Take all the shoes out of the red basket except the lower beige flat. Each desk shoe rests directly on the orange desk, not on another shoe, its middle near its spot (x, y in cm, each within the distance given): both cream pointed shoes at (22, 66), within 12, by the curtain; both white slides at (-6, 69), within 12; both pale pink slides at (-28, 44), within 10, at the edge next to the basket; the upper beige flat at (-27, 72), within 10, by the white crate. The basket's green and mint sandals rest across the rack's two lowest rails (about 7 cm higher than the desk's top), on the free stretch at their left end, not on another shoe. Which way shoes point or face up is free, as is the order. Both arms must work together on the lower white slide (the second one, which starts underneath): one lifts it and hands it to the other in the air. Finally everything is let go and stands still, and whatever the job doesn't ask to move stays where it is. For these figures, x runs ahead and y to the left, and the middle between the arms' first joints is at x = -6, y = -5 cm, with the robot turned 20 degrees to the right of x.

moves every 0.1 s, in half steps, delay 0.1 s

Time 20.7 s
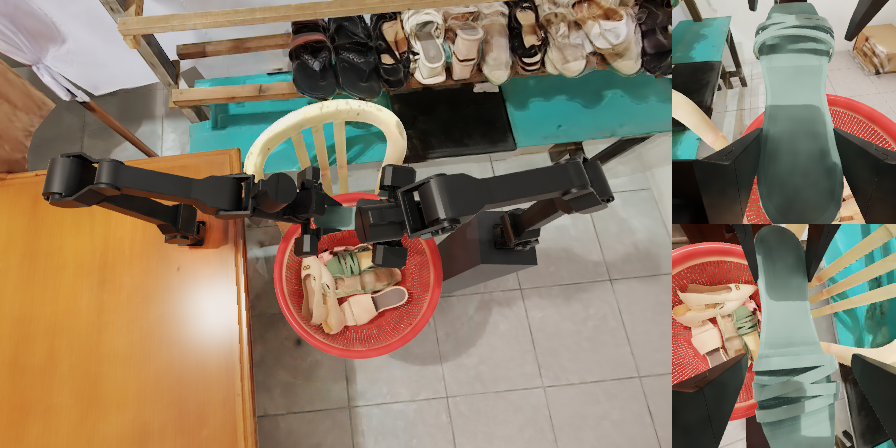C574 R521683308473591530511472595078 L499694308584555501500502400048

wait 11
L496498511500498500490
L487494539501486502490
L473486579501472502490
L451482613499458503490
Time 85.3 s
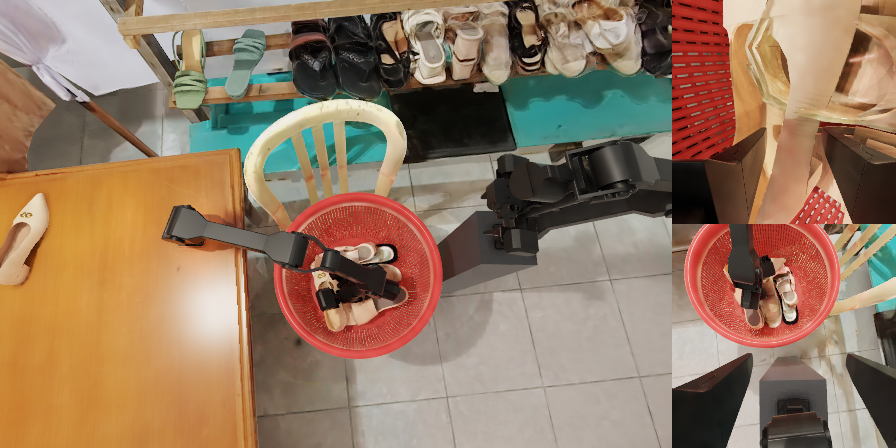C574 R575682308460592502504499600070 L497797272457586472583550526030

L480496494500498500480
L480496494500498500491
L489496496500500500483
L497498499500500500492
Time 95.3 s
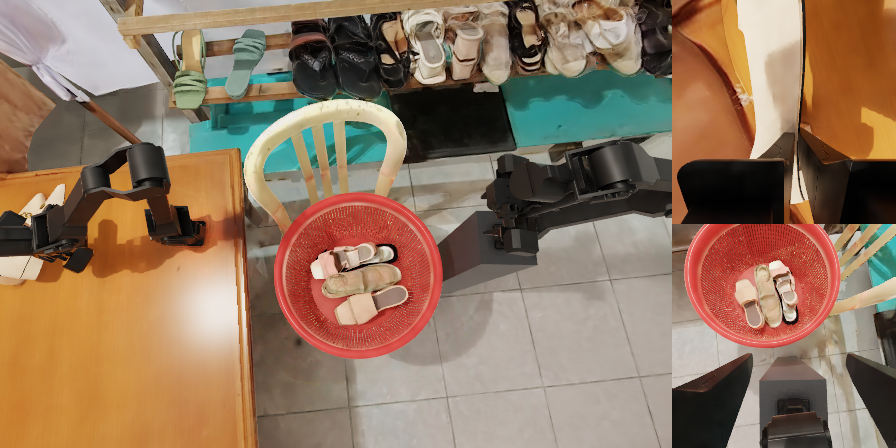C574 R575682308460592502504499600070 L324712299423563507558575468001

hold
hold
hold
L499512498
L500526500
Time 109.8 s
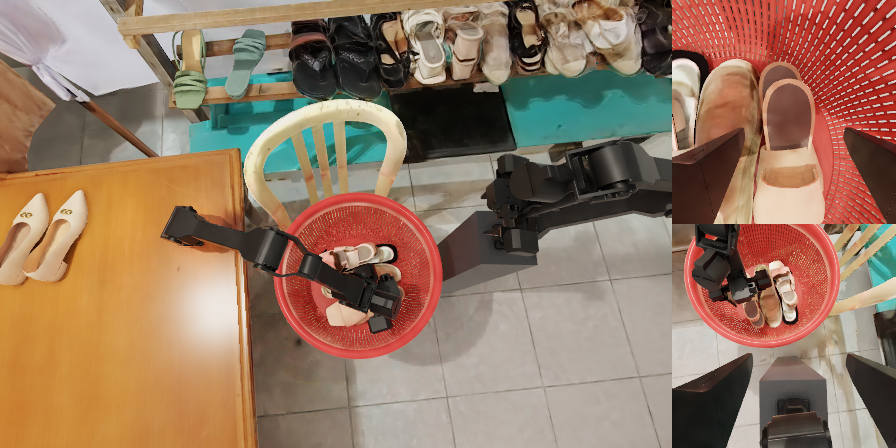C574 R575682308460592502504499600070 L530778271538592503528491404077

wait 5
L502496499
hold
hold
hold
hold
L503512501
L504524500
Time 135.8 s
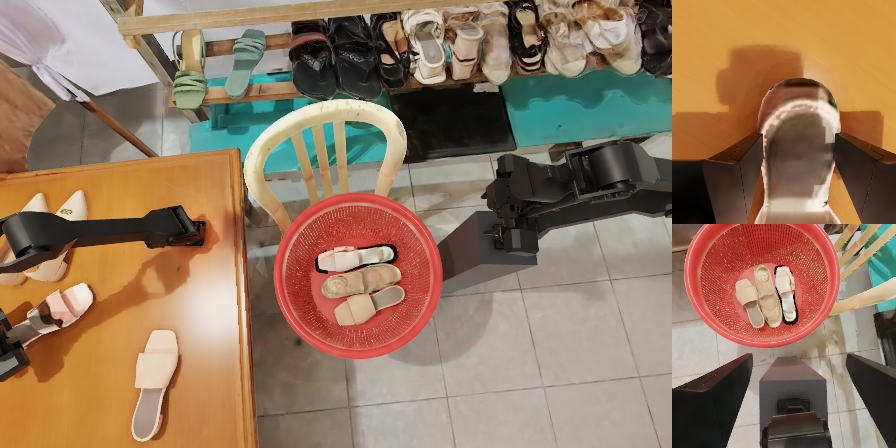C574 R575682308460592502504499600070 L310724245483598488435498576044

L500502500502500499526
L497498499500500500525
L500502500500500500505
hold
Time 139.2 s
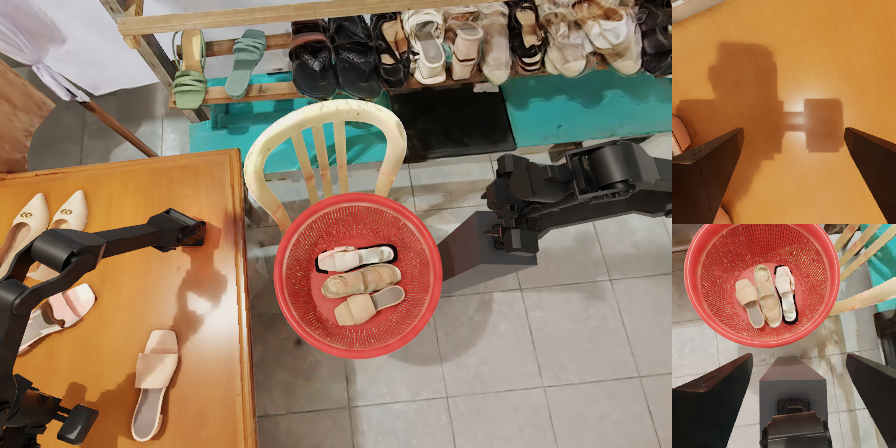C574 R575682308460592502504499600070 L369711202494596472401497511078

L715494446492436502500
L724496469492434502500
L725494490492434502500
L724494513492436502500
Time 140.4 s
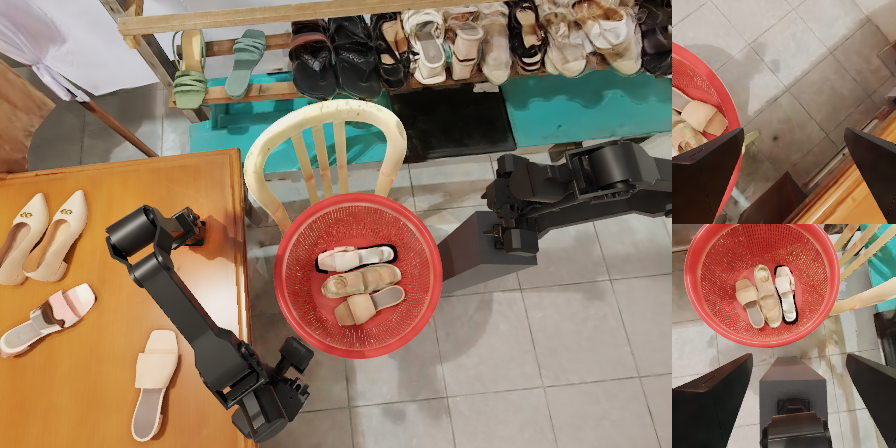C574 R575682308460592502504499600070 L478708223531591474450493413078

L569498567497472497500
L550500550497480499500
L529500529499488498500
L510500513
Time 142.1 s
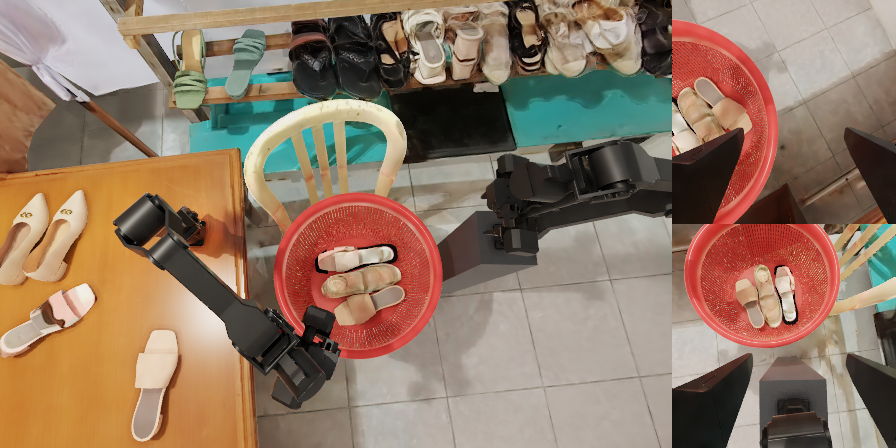C574 R575682308460592502504499600070 L490709234537591479466492406078

L561592540502482508500
L580636567503472512500
L581670594504464514500
L572686617504460514500
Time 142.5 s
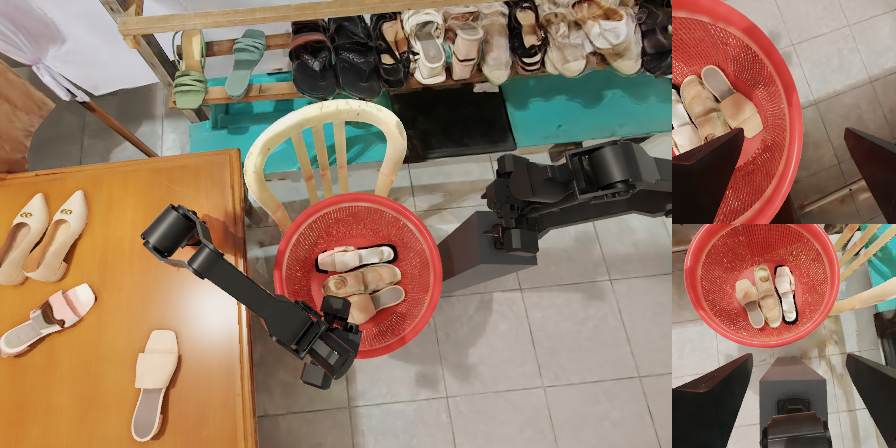C574 R575682308460592502504499600070 L505737249533594488486492401078

L552694637502460514500
L527690644502460514500
L502672638502462514500
L482644618500468513500
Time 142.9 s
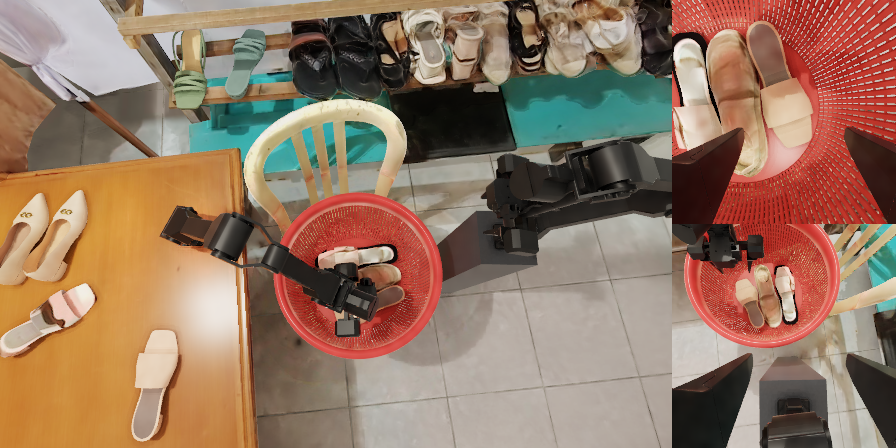C574 R575682308460592502504499600070 L510769274527596497512494401078

L475608593500476509500
L481564555500486504500
L491526519
L499506503
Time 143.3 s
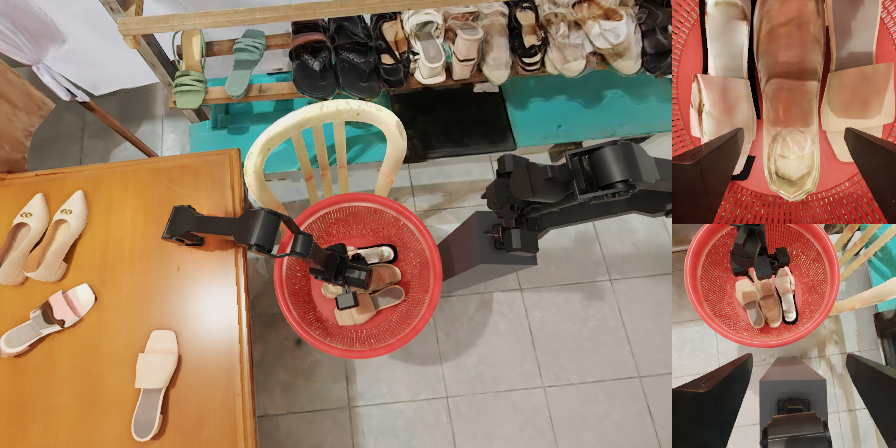C574 R575682308460592502504499600070 L506784286523597500523494403078

hold
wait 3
L500512500496500502500
L502524499
L504530500495498503500
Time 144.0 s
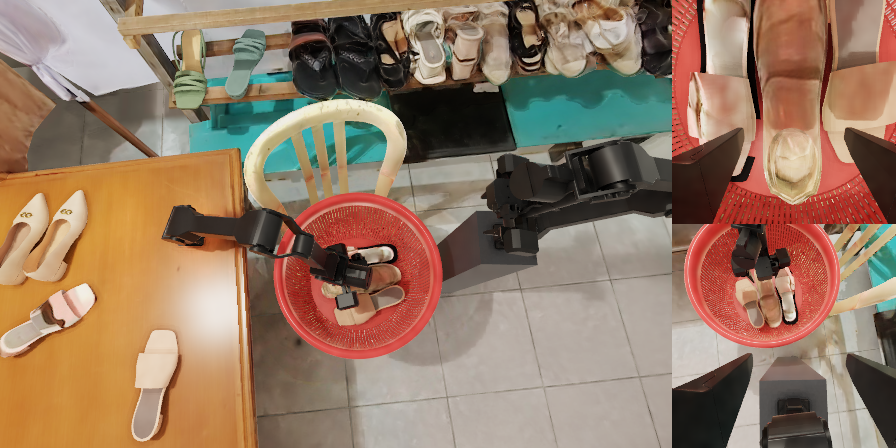C574 R575682308460592502504499600070 L506787286522597498523493403078

L504530498495498503500
L504530498495500503500
L504530498494500501500
L504530500494500501500
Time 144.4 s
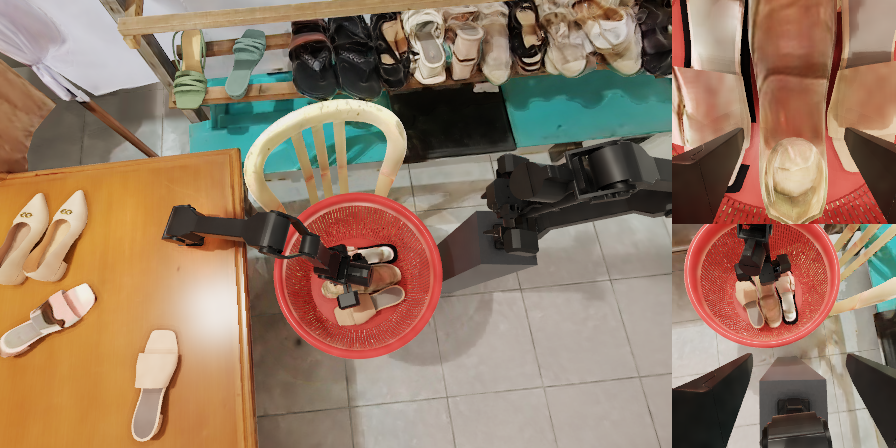C574 R575682308460592502504499600070 L507792286521598495525489404078

L503522501
L506522499
L508526498
L510526498
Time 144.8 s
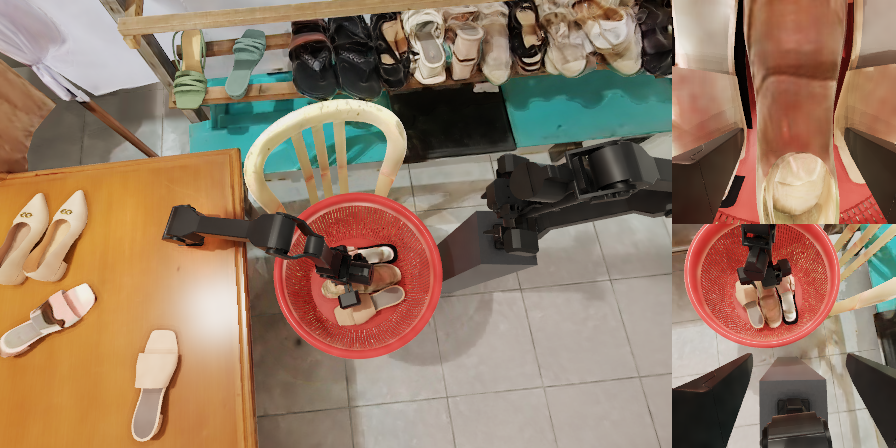C574 R575682308460592502504499600070 L508798286521598493525488404078

L507528497
L506522499
L502512499
hold
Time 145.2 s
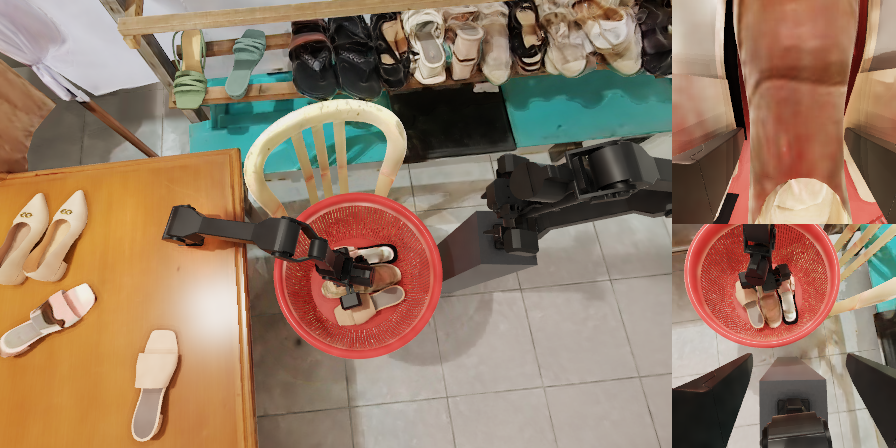C574 R575682308460592502504499600070 L509801286521598493525488404078

L501500502500500500460
L503500501500500500460
L500500500500500500460
L500500500500500500460
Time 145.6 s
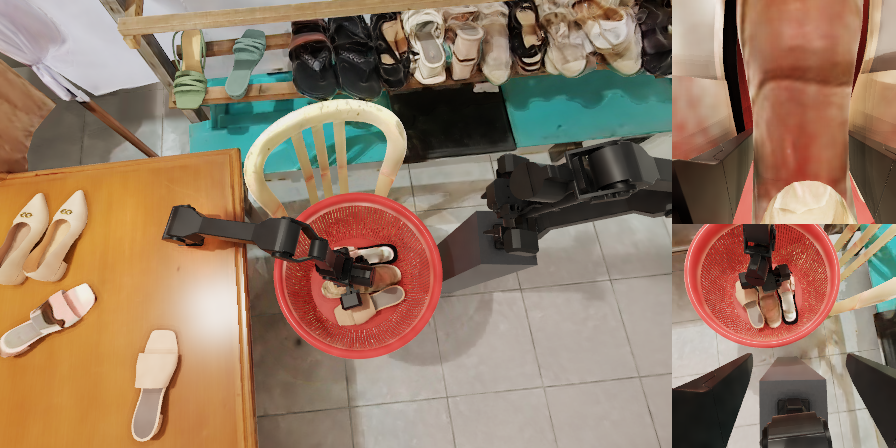C574 R575682308460592502504499600070 L509801286521598493525488404058

L500500500500500500460
L500500500500500500460
L500488500
L501476502
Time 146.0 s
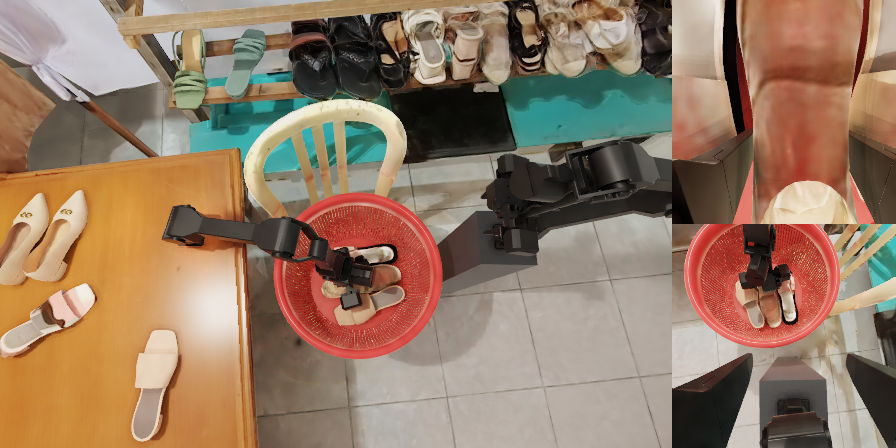C574 R575682308460592502504499600070 L509801286520598493525488404058

L500470500
L502468499
L499470498
L502468499
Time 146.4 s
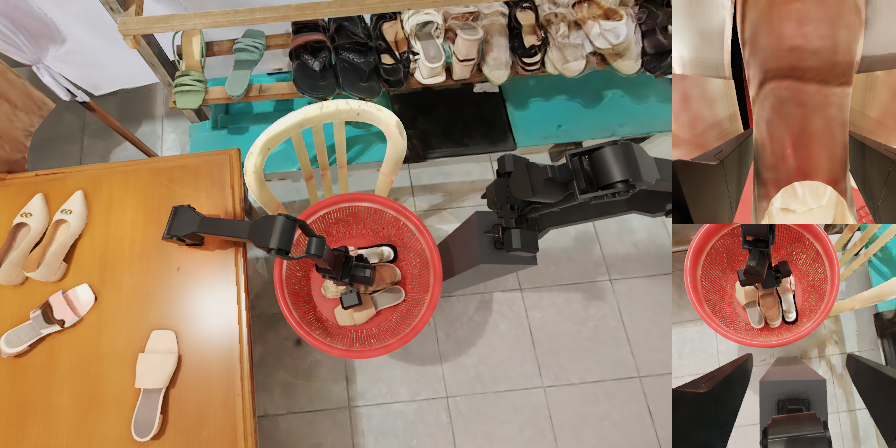C574 R575682308460592502504499600070 L509795286520598493525488404058

L500470500
L500470500
L502480499
L499492498
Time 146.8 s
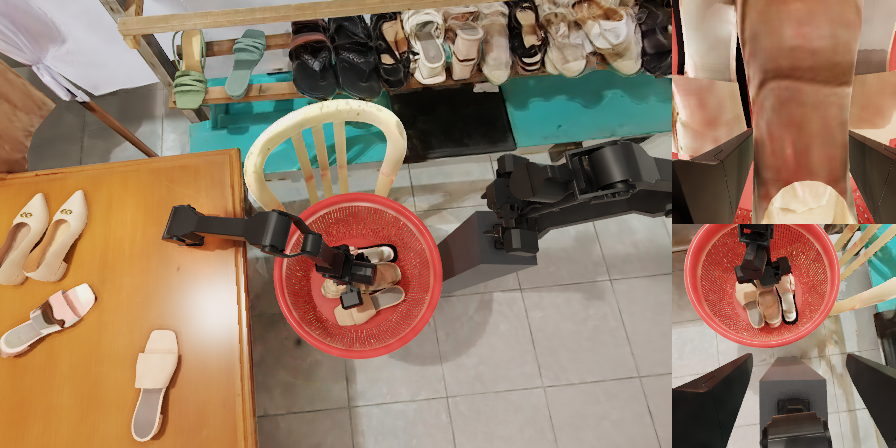C574 R575682308460592502504499600070 L509790286520598493525488404058

hold
hold
hold
hold
L504498500
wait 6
L499494494
L501470479498506501490
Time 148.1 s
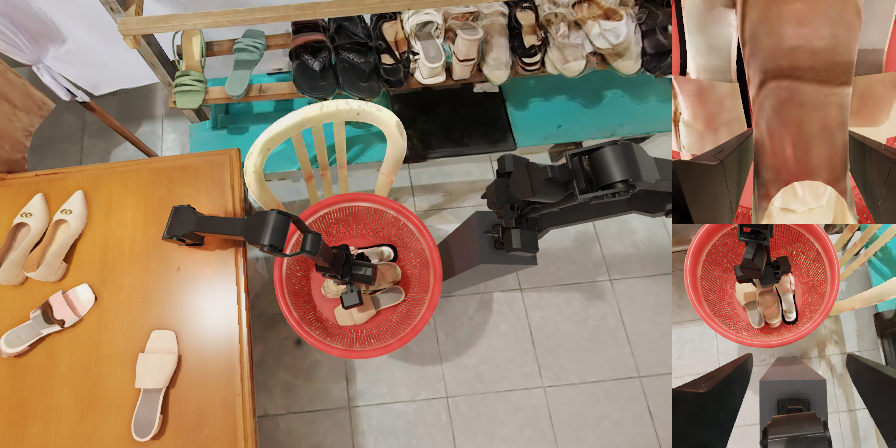C574 R575682308460592502504499600070 L509789286520598493525488404058

L498440461497510503490
L492410444497516503490
L481384431497520503490
L466368423498524505490
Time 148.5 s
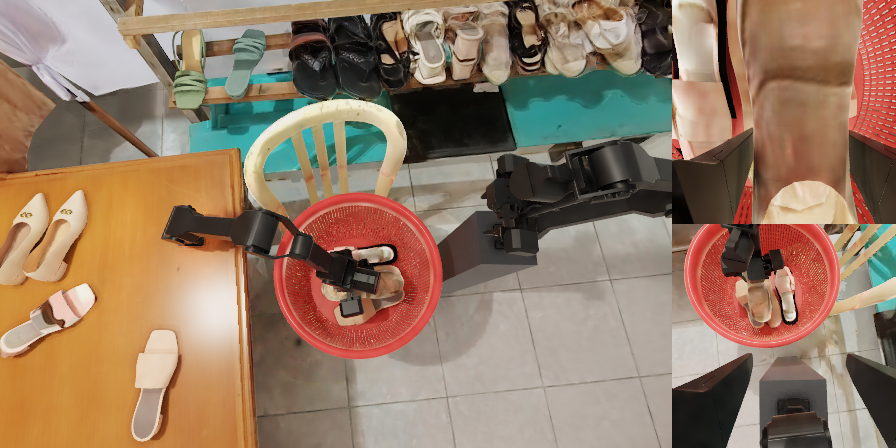C574 R575682308460592502504499600070 L508773276518598490516487402058

L448354421498526505490
L430346425496528506490
L412348435496528506490
L400352445496526506490
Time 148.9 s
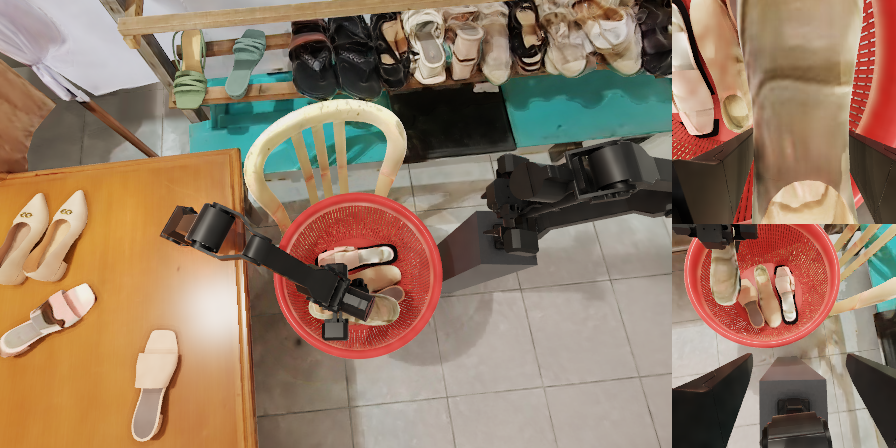C574 R575682308460592502504499600070 L496742260511598484497485401058

L391364460499526507490
L391378474499524507490
L397396488498522505490
L411420497498518505490
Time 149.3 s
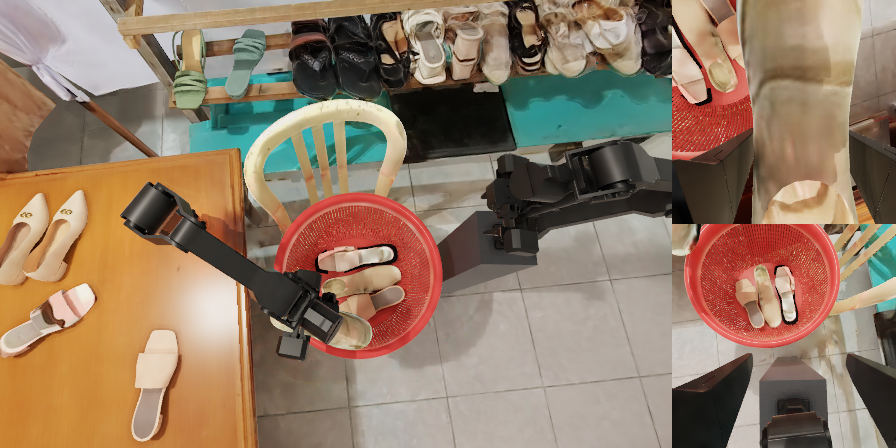C574 R575682308460592502504499600070 L473715254504598481480483404058

L431444503500514504490
L458466504501508502490
L483486501
L496498500
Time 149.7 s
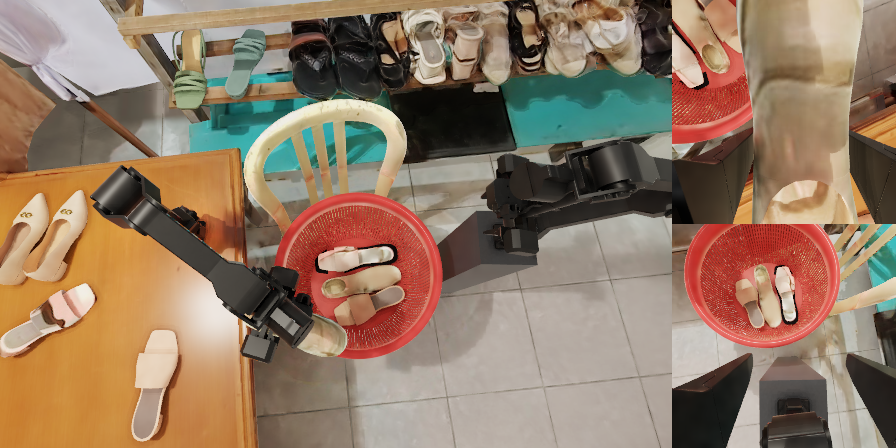C574 R575682308460592502504499600070 L466709254502598481475482405058

hold
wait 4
L493500494498504501490
L475496479498514501490
L451492457499526503490
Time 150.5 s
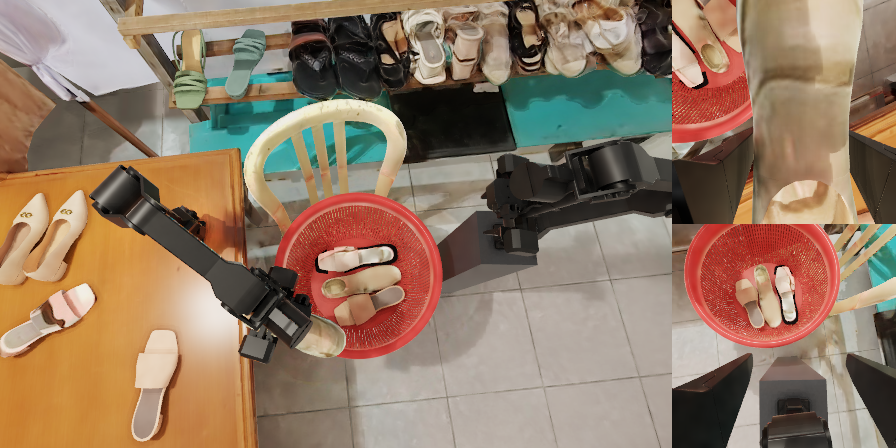C574 R575682308460592502504499600070 L464709253501598481472482406058

L423488439498540505490
L399484430496552506490
L375482430497560508490
L355480435497566508490
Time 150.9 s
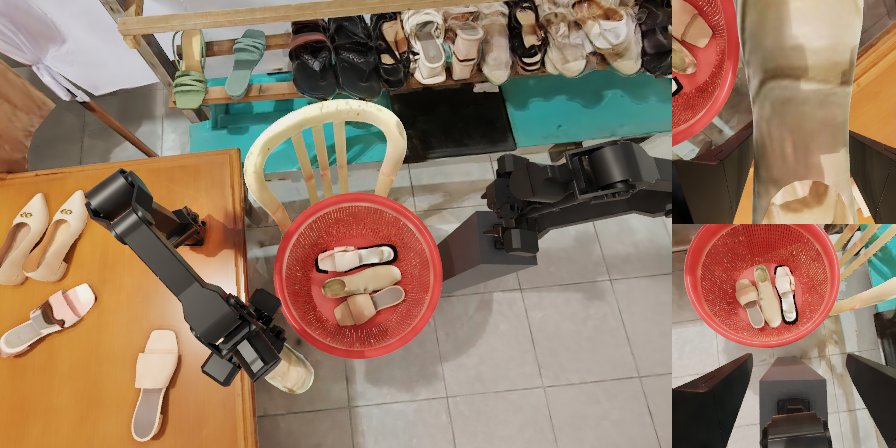C574 R575682308460592502504499600070 L442705238488597481439478424058

L342478445497570508490
L335478462498572510490
L332476481498570510490
L338476498500568509490
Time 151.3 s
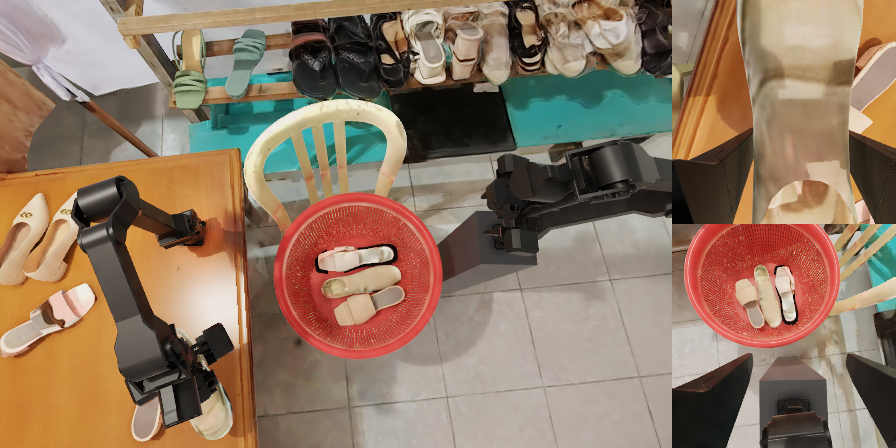C574 R575682308460592502504499600070 L409701231474596489412472462058

L354478513500562509490
L371480522500554509490
L396486528501544506490
L423486525500534504490
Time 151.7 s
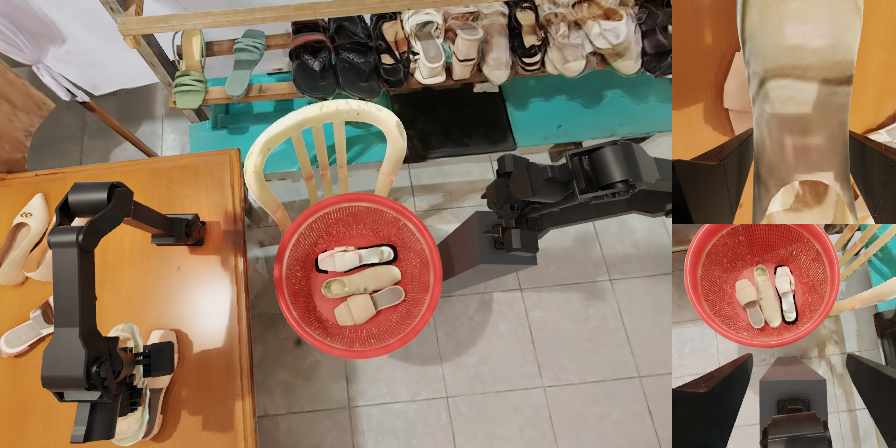C574 R575682308460592502504499600070 L384697235467594500406467494058

L457490516499522503490
L483496506499508503490
hold
hold
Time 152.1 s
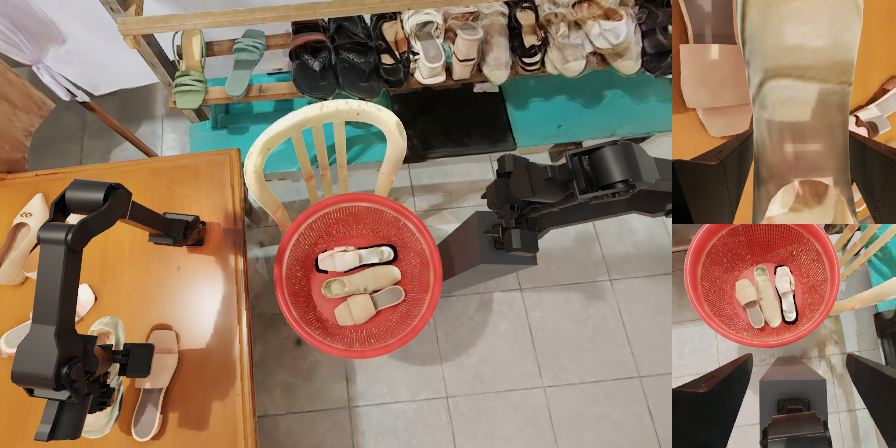C574 R575682308460592502504499600070 L381696237466594502406466501058

hold
hold
L492508484496510495490
L476530447485532487490
L446560404471558480490
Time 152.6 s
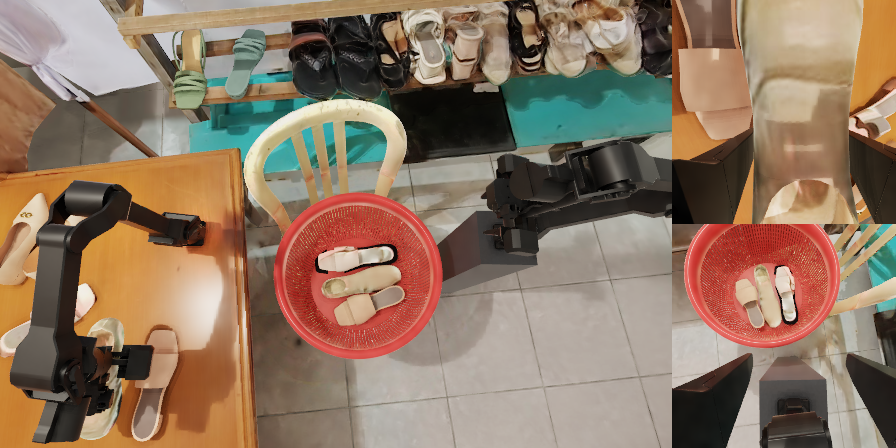C574 R575682308460592502504499600070 L377700230471596500406471516058

L418586381463576473490
L402598384461580472490
L404590408466570474490
L432562443479546483490
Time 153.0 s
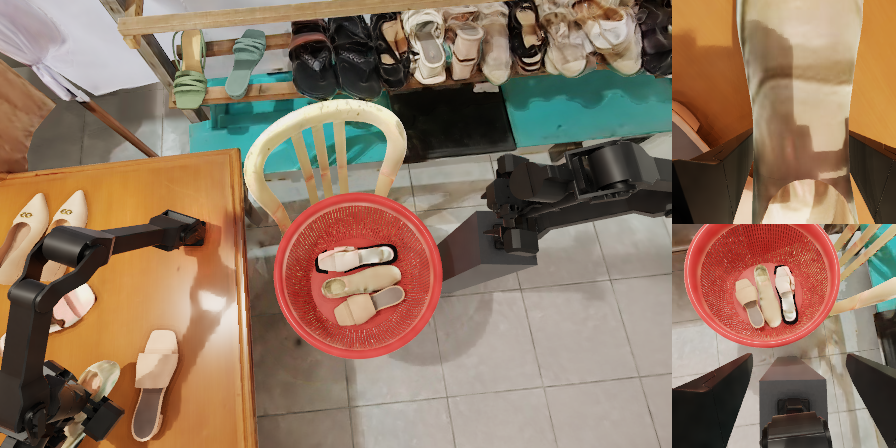C574 R575682308460592502504499600070 L359719212484598488424496565058

L469528477492520493490
L495506494
hold
hold
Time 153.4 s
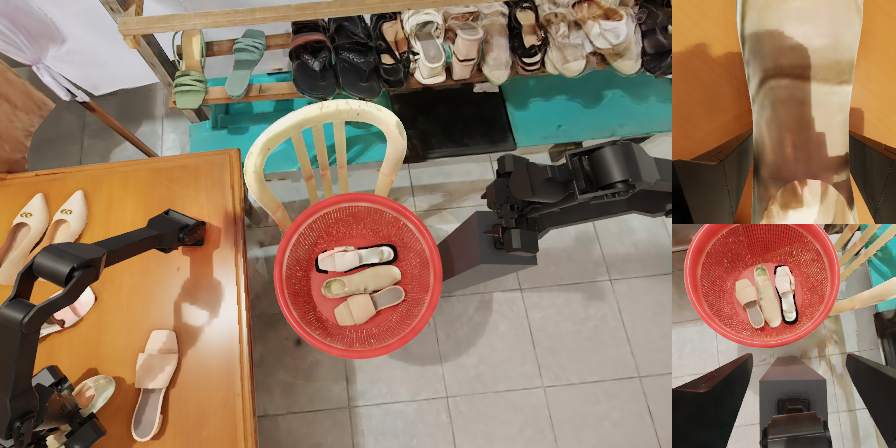C574 R575682308460592502504499600070 L357721210486598487427498569058

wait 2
L500512500
L499524503
L503532501
L500528500
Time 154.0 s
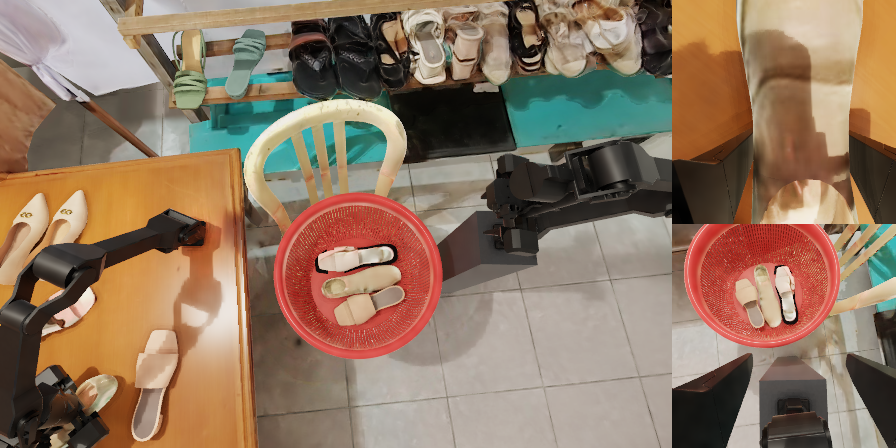C574 R575682308460592502504499600070 L357725210486598487427498569058

L500514500499502498526
L501504502500500500526
L500500500500500500525
L501502502500500500505
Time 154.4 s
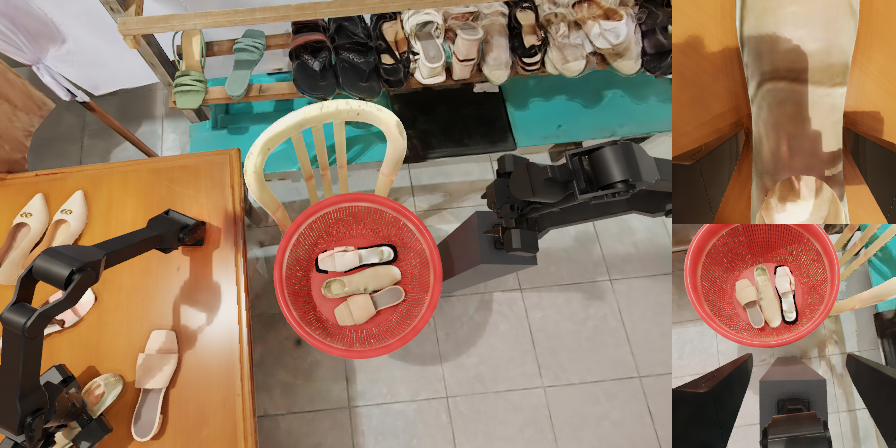C574 R575682308460592502504499600070 L357726211486598487428498569086

hold
hold
hold
L503488501500500500490
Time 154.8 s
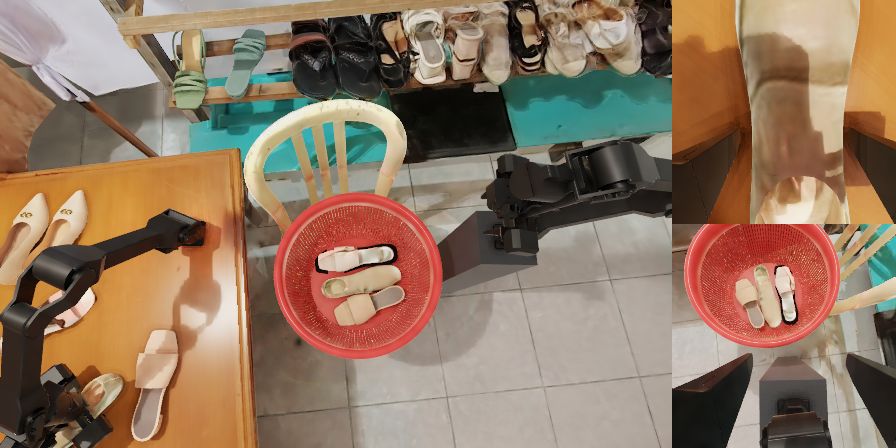C574 R575682308460592502504499600070 L357727211486598487428498569084

L503476503500500500490
L503468503
L503468503
L503470503
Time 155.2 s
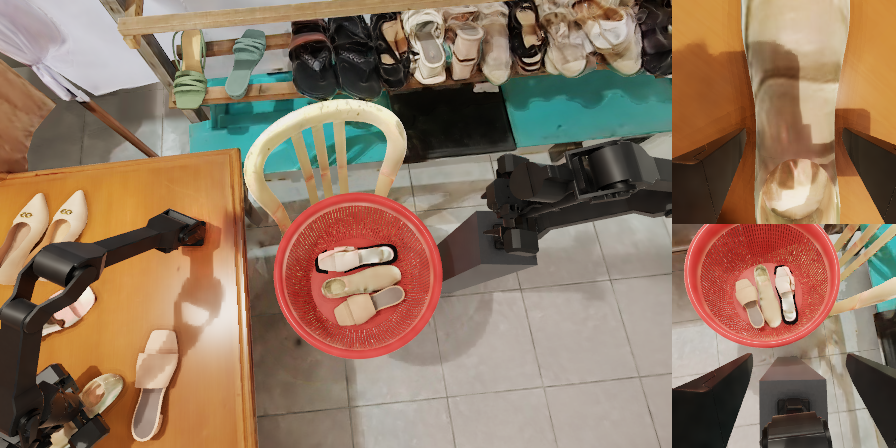C574 R575682308460592502504499600070 L358721211486598487428498569075

L503470503
L503470503
L503468503
L503480503
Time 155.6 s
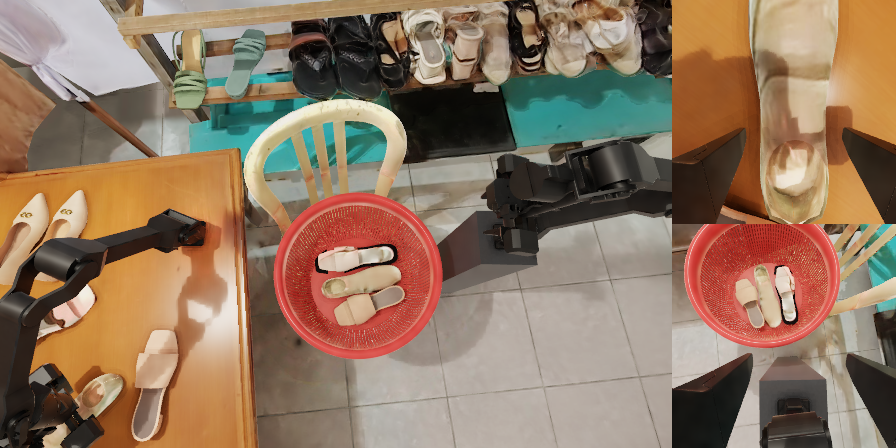C574 R575682308460592502504499600070 L358715212486598487428498569075

L500492500
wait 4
L508500498500498500500
L524498491500490500500
L554494479500480500500
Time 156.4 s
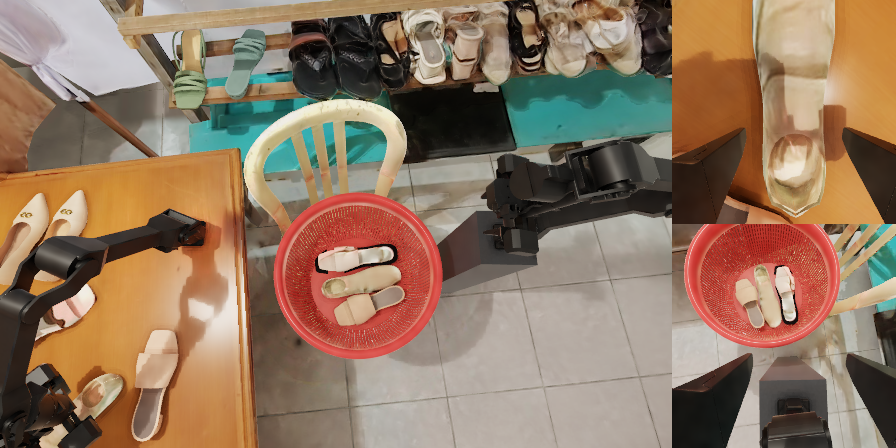C574 R575682308460592502504499600070 L361714211486598487425498566075

L582488468499472503500
L607484465497462503500
L630480466497454503500
L651480474499448503500
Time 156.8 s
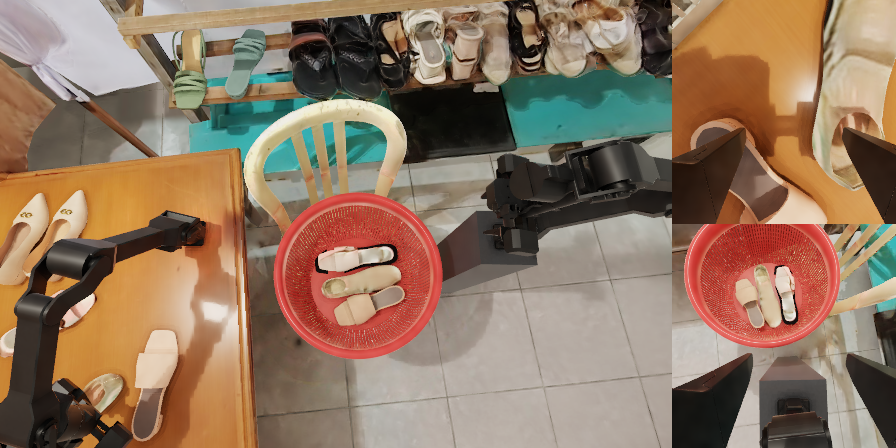C574 R575682308460592502504499600070 L380712205488598483412498548075

L671478483497442503500
L684476496497438503500
L694474514495434504500
L699474533495432504500
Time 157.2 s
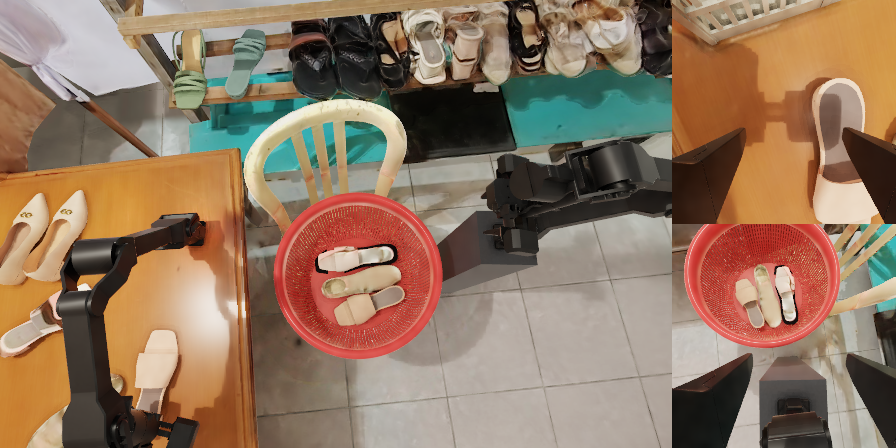C574 R575682308460592502504499600070 L421706204496597477400496501075

L700474555495430504500
L695474573495428503500
L686474592495428503500
L671474608495430503500
